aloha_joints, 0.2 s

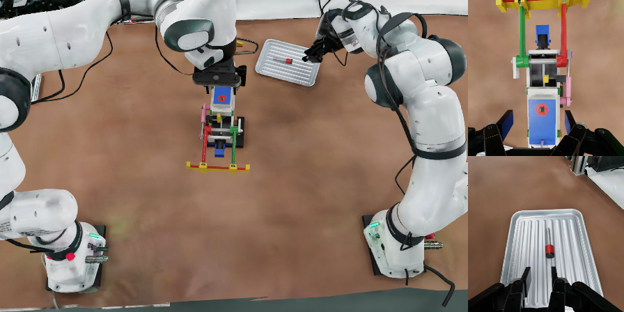R joints 28 41 -24 -98 75 133 -111, 705 -320 89, 22 58 -78, 93 -37 -2, 33. L joints 5 28 -73 -94 25 101 115, 359 27 347, -5 -1 -100, 9 100 -1, 75. Camera -271 20 1221, 43 -2 -90, -4 -100 0
[0.090, 0.482, -1.270, -1.646, 0.428, 1.766, 2.012, 0.85, 0.497, 0.723, -0.411, -1.710, 1.313, 2.314, -1.935, 0.37]

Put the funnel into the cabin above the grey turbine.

[0.090, 0.479, -1.270, -1.648, 0.428, 1.767, 2.011, 0.86, 0.475, 0.798, -0.390, -1.620, 1.340, 2.316, -1.950, 0.38]
